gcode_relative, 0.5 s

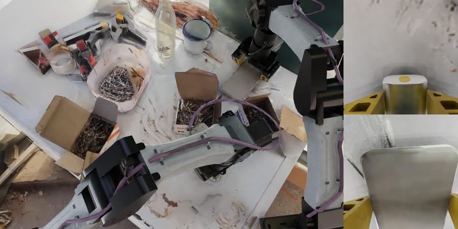R 465 -271 29, -2 0 -100, -72 -69 1, 75. L 186 -97 21, 12 12 -99, 48 -87 -4, 37. Camera -27 22 807, 42 -4 -90, -10 -100 0

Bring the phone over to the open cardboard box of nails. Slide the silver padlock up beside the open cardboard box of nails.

T1 G91 G1 X-3.5 Y-13.1 Z86.0 A1.9 B-6.4 C-0.7 S34.2
T2 G91 G1 X20.6 Y28.5 Z-0.3 A0.0 B-0.2 C-25.1 S0.0
